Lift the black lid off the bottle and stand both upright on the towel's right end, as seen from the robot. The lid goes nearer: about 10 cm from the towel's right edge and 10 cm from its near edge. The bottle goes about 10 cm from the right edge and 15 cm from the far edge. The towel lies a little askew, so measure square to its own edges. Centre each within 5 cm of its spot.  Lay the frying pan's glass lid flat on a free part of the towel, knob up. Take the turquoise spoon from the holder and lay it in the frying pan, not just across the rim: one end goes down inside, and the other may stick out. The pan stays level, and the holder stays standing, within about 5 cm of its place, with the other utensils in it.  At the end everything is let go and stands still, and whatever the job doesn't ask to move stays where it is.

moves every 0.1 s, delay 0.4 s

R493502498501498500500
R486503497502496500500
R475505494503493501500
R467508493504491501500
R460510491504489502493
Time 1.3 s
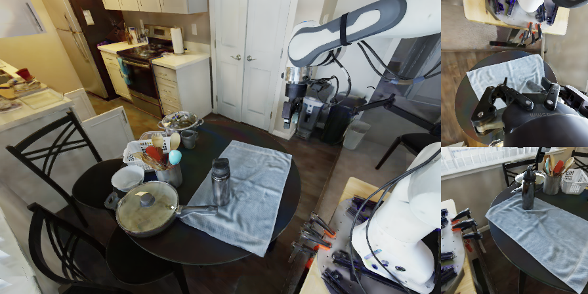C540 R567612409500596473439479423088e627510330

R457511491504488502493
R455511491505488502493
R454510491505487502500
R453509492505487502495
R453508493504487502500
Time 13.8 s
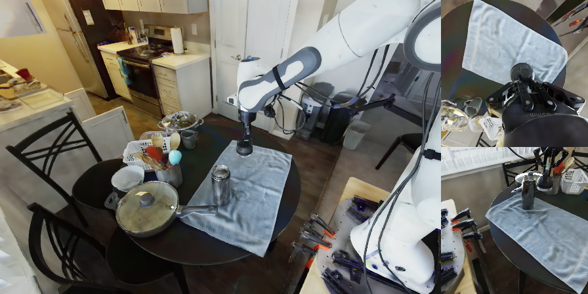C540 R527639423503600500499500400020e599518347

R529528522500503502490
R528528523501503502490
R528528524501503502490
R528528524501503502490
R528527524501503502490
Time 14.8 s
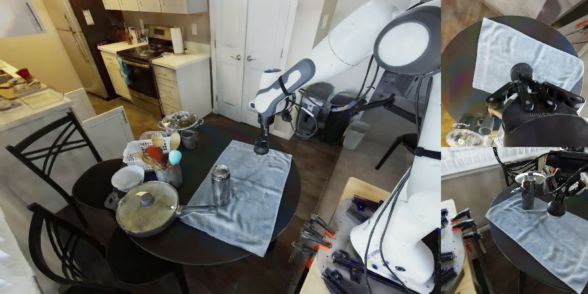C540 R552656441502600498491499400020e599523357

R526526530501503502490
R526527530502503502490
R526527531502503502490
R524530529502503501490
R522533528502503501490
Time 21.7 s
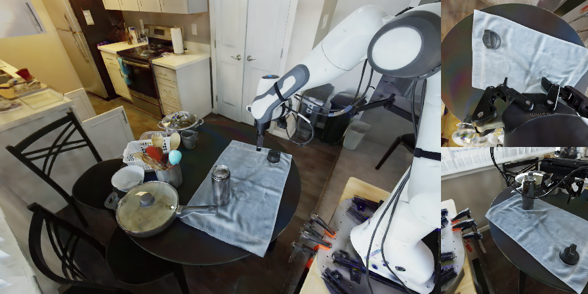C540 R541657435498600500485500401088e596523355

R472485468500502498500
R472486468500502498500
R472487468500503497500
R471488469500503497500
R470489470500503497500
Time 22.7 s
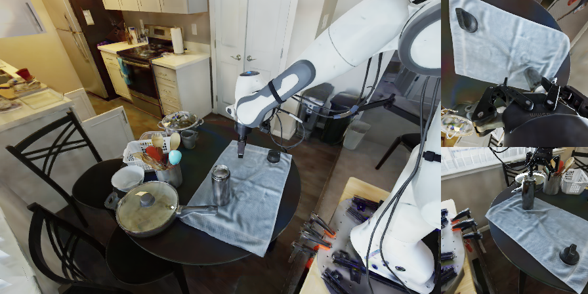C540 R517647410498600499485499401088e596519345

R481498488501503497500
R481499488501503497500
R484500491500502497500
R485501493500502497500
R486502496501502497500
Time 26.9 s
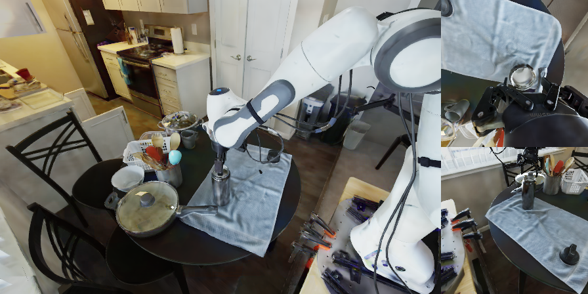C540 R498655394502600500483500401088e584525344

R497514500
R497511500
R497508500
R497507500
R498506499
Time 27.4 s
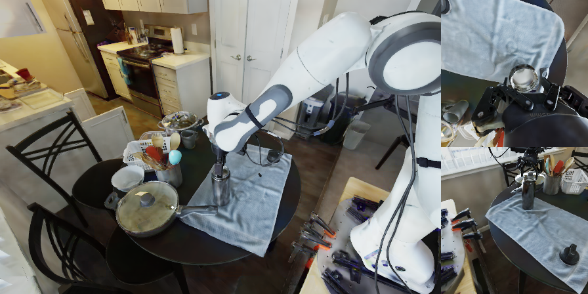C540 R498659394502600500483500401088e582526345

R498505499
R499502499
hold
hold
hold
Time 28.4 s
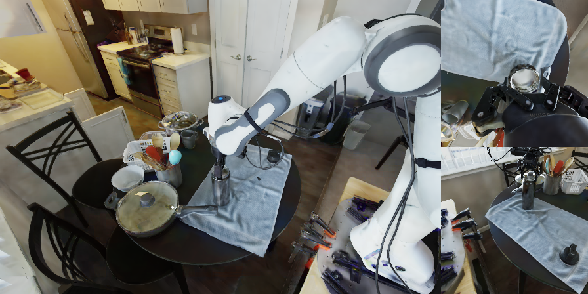C540 R497661394500600500482500402088e581527345

R500499500500500500460
R500499500500500500460
hold
hold
hold
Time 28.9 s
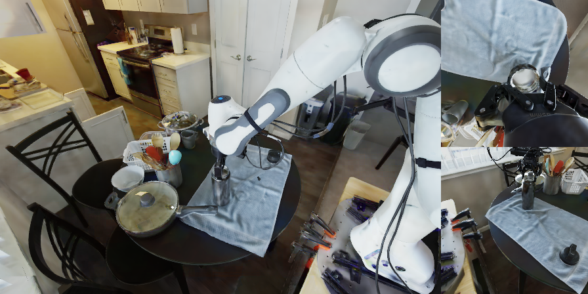C540 R497661394500600500482500402075e582527345

hold
R500498500
R500496500
R500494500
R500491500
R500486500
R500481500
R501475500
R502471499
R502475499
R503482500
R503488500
R503493500
R503494500
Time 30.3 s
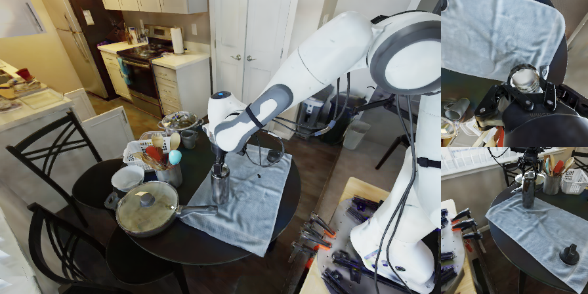C540 R496656394499600501482500402075e583526344

R503494500
R502494501
R501494501
R501496502
R500498502
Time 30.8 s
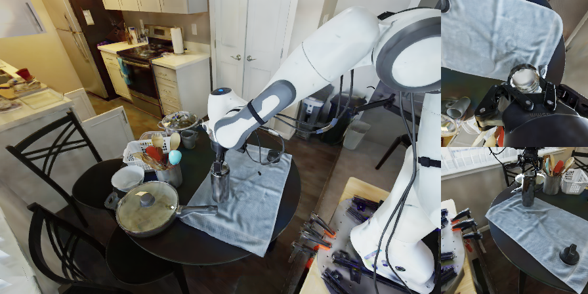C540 R497654394499600500482500402075e584524343

hold
hold
hold
hold
hold
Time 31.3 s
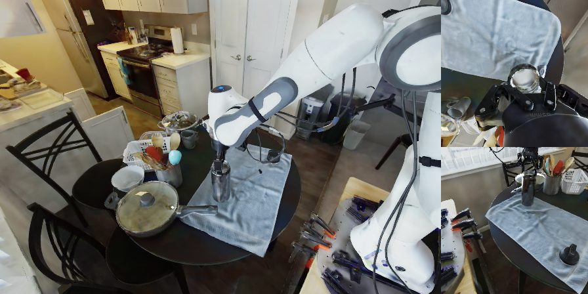C540 R497652394500600500482500402075e585524343

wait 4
R503502508
R506501515
R512501528
R516501537
R519502544
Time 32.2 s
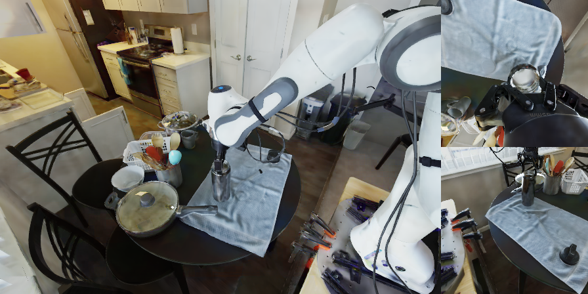C540 R497652394500600500482500402075e585524343

R520502546
R520503546
R519503544
R517503543498498501490
R516502543498498501490
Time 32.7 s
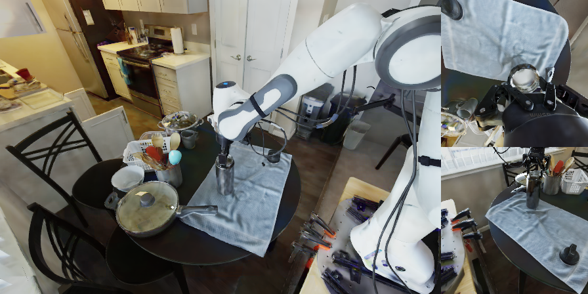C540 R503652406501600502481502402075e586524346

R515502542497498502490
R515503543497499502490
R515503543497499502490
R515504543498499502490
R515504543498499502490
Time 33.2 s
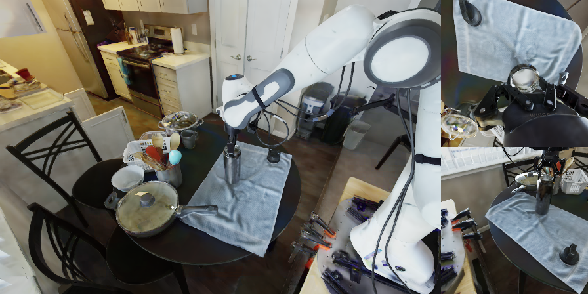C540 R512652423502600502482503402075e587526352

R514504543498499502490
R514504543497499502490
R514504544497499503490
R514504545497499503490
R514504546498499503490
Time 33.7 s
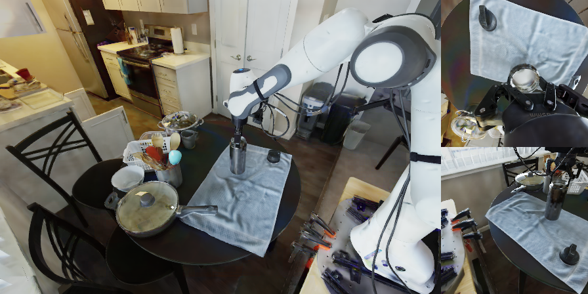C540 R520652440502600502481503402075e587529358

R514504546498498503490
R514504546498498503490
R514505545498499503490
R514505546498499503490
R513506546498499503490
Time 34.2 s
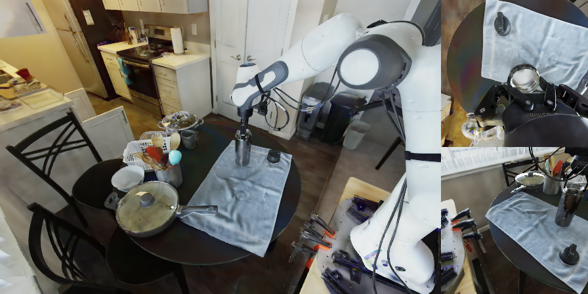C540 R528651456503600502481502402075e587534365

R512507544498499503490
R507507535498499503490
R504513528498499504490
R501516521498499504490
R499519517498499504490
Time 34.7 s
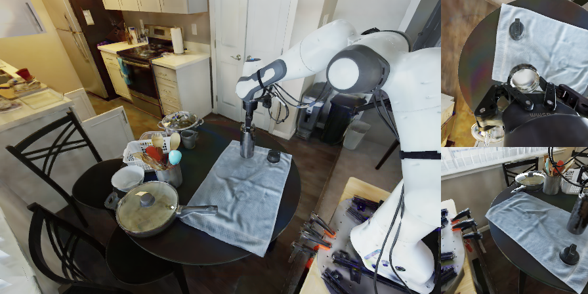C540 R535651472503600502482502402075e588540373

R499518515498499503490
R498514512498499503490
R498512509498499504490
R497511507498499504490
R498512505498499504490
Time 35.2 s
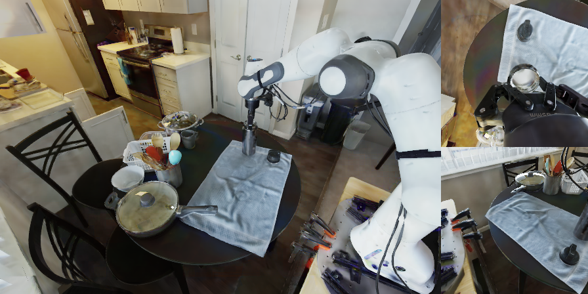C540 R538655479503600501482502402075e588545378

R498512505499499504490
R497513504499499504490
R497512505499499504490
R496510506499499505490
R496508506500499505490
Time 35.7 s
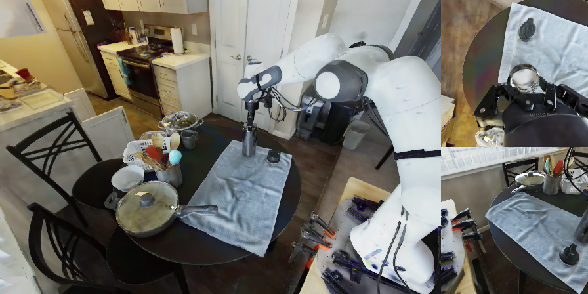C540 R538658480504600501482502402075e587548380

R496506506500499505490
R496505506500499505490
R496504506500500505490
R496504506500500505490
R497504505500500504490
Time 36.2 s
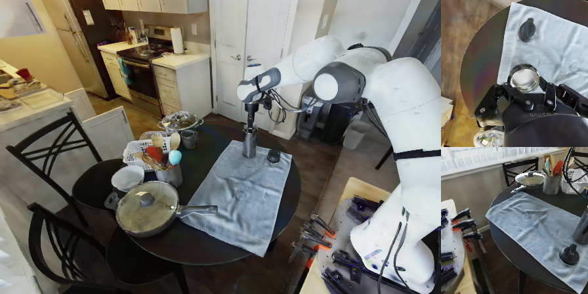C540 R538660480504600500482501402075e587549380

R498504504500500503490
R497503502
R497503500
R497503499
R498503499
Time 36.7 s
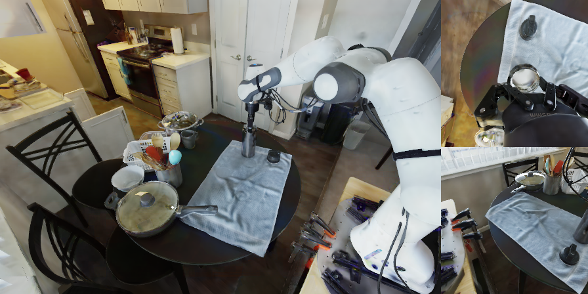C540 R538661481501600500482500402075e587550381

R499503499
R500503499
R500503499
R500503499
R500503499
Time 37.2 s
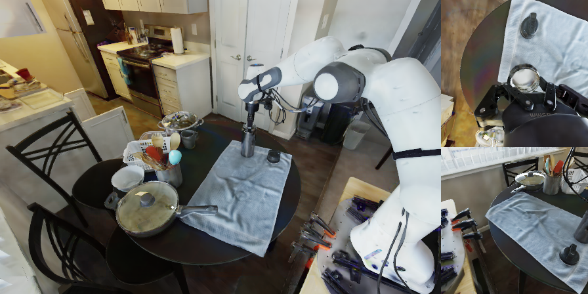C540 R538661482500600500482500402075e588550382

R500502499
R500502499
R500502499
R500502499
R500502499500500500514
R500502499500500500514
R500502499500500500514
R501501499500500499507
R502496500
R502492500
R502492500
R503493499
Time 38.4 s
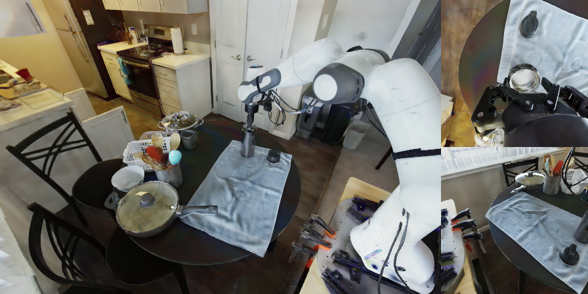C540 R537663481500600500483500402089e587551382

R503494498
R504495498
R504496497
R503484497
R502472497
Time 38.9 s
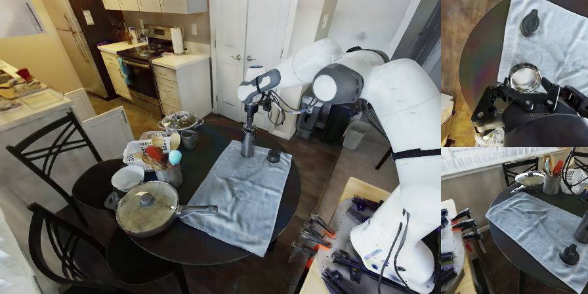C540 R537662482499600501483501402089e587551382

R496461491500500500500
R491455485500500501500
R483465475500501502500
R479479465501502503500
R476495457501502503500
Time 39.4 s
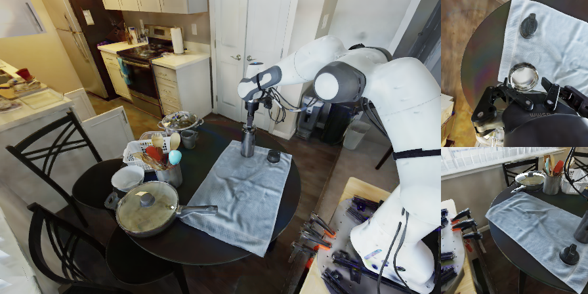C540 R537656481500600500483500402089e588548380

R474504454501503504500
R473507454501503505500
R473506455501503505500
R473504455502503506500
R473503456502503506500
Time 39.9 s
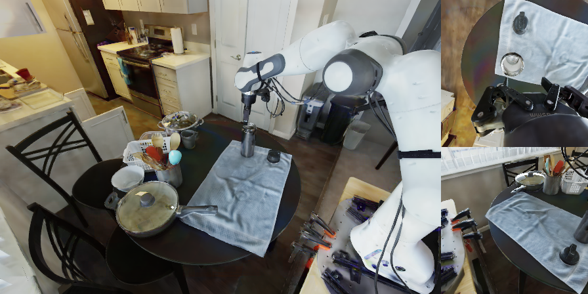C540 R528646472497600501482500402089e588540373

R472502455502503507500
R472502455501503507500
R473502456501503507500
R473502456502503506500
R473502457502503506500
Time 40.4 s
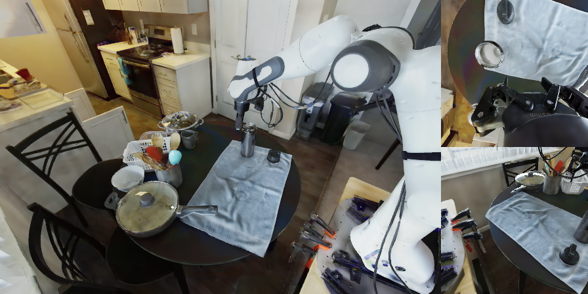C540 R517648457493600502480501402089e586535366

R472502456502503506500
R472502457502503506500
R472502458502503506500
R471502459502503506500
R471502459501503506500
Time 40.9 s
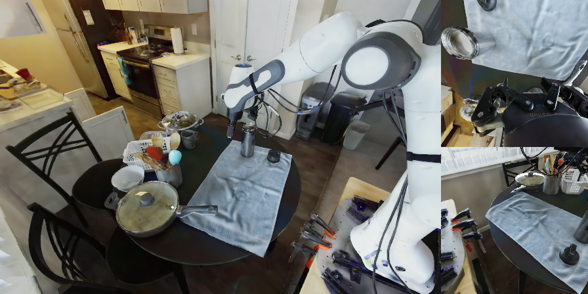C540 R506649441488599504478501402089e586531360

R470503460501503507500
R470503460501503507500
R470503461502503506500
R469504462502503506500
R468504462502503506500
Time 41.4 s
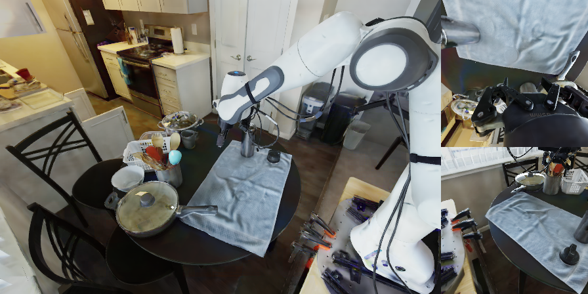C540 R494650426483598505476501403089e584529354

R468504463501503506500
R467506465501503506500
R466507467502503505500
R464510468502503505500
R462512469502502505500
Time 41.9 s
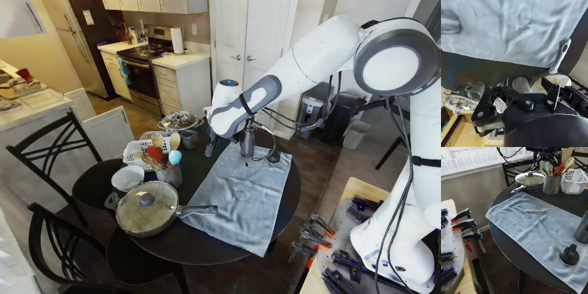C540 R482651412477597507474501403089e581529349

R461513472502502505500
R458514475503502505500
R456514478503502505500
R454514479503502505500
R453515481503502504500
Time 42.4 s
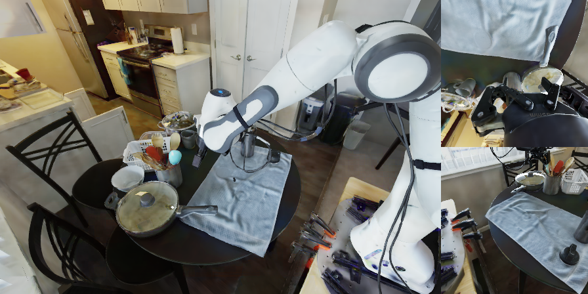C540 R471652397472596508472500404089e576531345

R451515482503502504500
R450516483503502505500
R449517484503502505500
R448519486503502505500
R447519487503502504500
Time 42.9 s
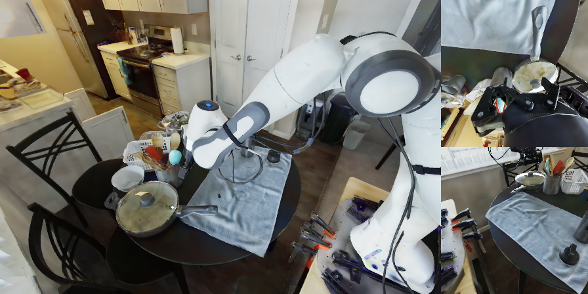C540 R457655386468594509470499405089e570536341

R446520489503502504500
R447520490503502504500
R459518495503501503500
R463518497502501502500
R467516500
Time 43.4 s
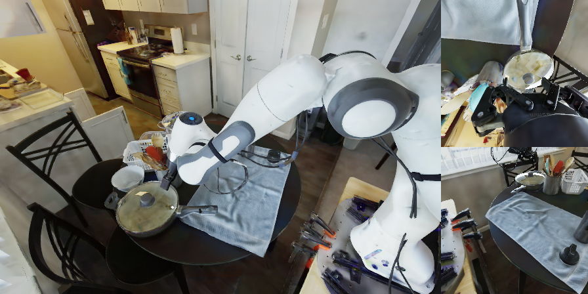C540 R441658377464593511468499405089e562544337

R469515501502501501500
R472514501
R479512501
R481512501501501501500
R484511502
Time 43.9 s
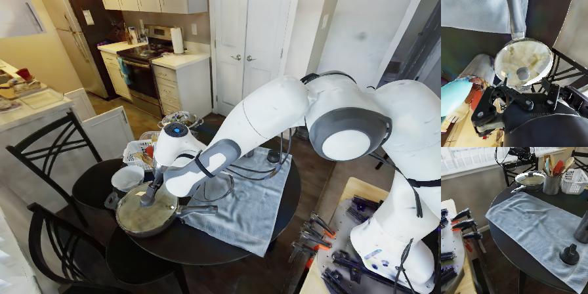C540 R430662374462592512468499405089e556554335

R485511502
R485511502
R485511502
R485511502
R487511502
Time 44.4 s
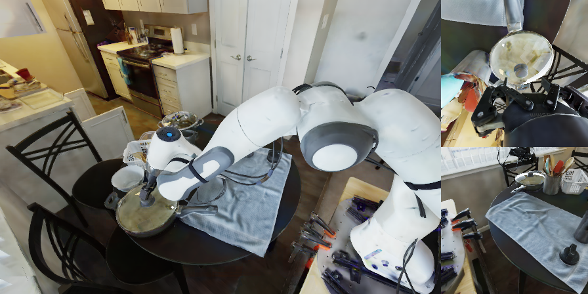C540 R424664373461591513467499405089e553559335

R490510503
R493509503
R495508504
R496507504
R496507503
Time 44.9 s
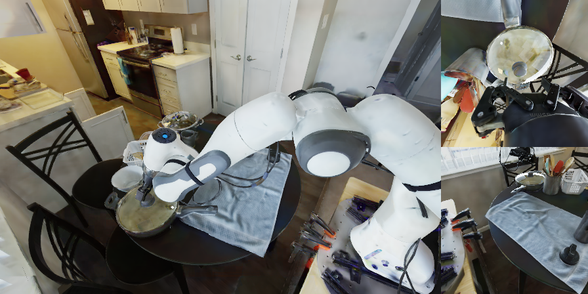C540 R421665372461591513467499405089e551563335

R497505502
R498503501
hold
hold
R501498500
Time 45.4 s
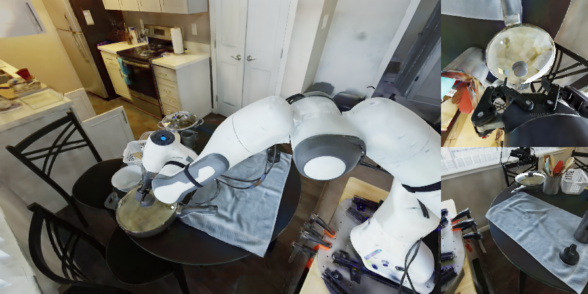C540 R420667373461591514467500406089e551565335

R501498500
hold
R502499500
hold
hold
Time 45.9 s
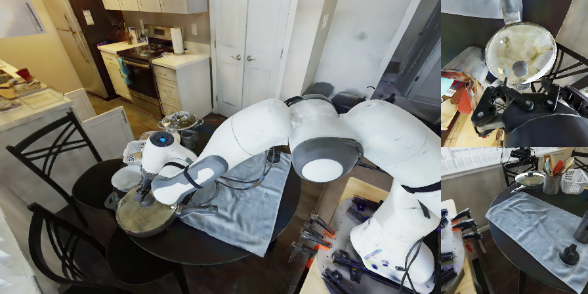C540 R420667373461591514467500406089e550567335

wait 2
R497509501
R492519503
R488527504
R484531506
R482531506
R483524506
R484519505
R485515504
R486512504
R487512503
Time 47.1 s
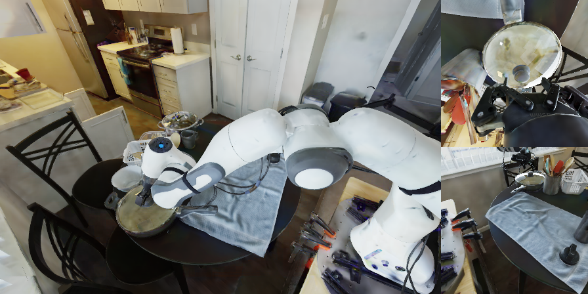C540 R418676374463592514467501406089e548574336

R488512503
R489512503
R490512503
R491510503
R492507503
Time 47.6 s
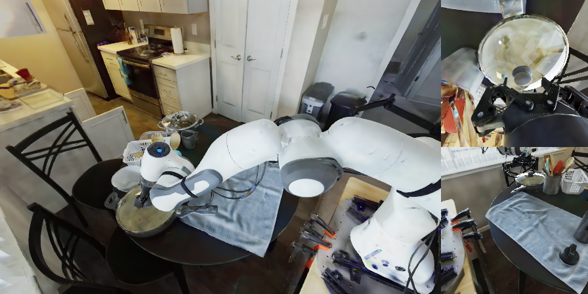C540 R415680374462592514467501406089e547582337

R493505502
R494503502
R495503502
R496503502
R497503501
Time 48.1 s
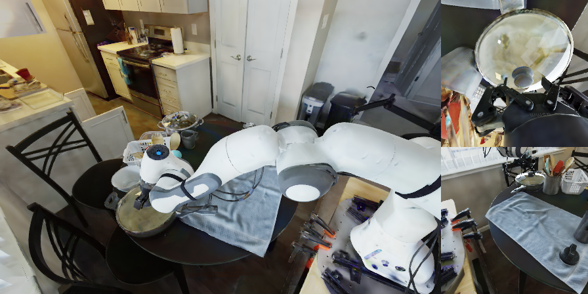C540 R414682375462592514467501406089e547586337

R498503500
R498502499
R498500499
hold
hold
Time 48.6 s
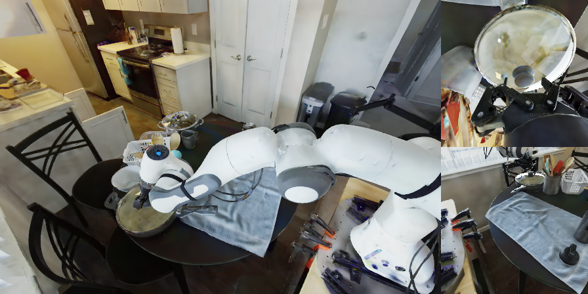C540 R413683376462591514467501406089e547588338

hold
hold
hold
hold
hold
